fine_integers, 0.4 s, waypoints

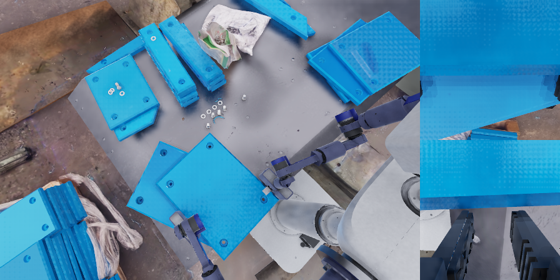R 154 50 116, -4 1 -100, 100 -1 -4, 20. L 290 473 105, -4 3 -100, -100 -4 4, 78. Camera 326 287 1196, 18 -16 -97, -67 -74 -1
15380,5036,11588,-22059,-21884,288,2022,28991,47343,10517,22546,-21746,-736,7784

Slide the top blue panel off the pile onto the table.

15287,3856,11433,-22091,-21893,214,2060,29178,45491,10587,22289,-21886,-727,7795
